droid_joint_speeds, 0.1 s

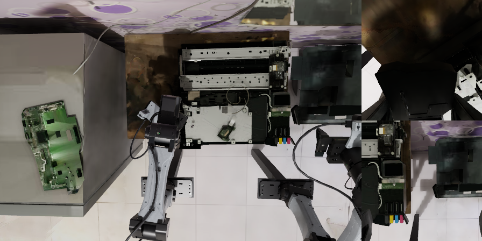R joints -12 77 99 -85 -6 -11, 273 -273 323, 47 0 -88, 0 -100 -1, 98. L joints -8 91 75 -73 0 -64, 278 192 142, 1 -1 -100, 83 -56 2, 56. Camera 399 96 1118, -12 7 -99, -1 -100 -7

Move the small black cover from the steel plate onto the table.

[0.00, 0.00, 0.00, 0.00, 0.00, 0.00, 0.00, 0.57, 0.00, -0.48, 0.53, 0.00, 0.69, 0.54]
